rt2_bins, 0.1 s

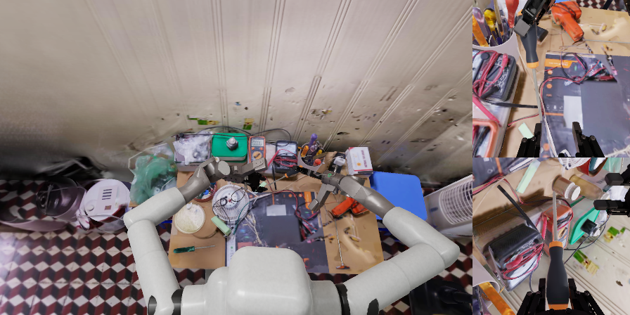R 505 -221 234, 55 61 -57, -2 69 72, 29. L 450 -72 205, -1 -74 -67, -100 -6 7, 40. Camera 34 53 1361, 43 -1 -90, -3 -100 -1

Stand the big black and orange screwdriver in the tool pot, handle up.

0 138 119 141 117 128 129 255 115 146 123 136 129 126 105
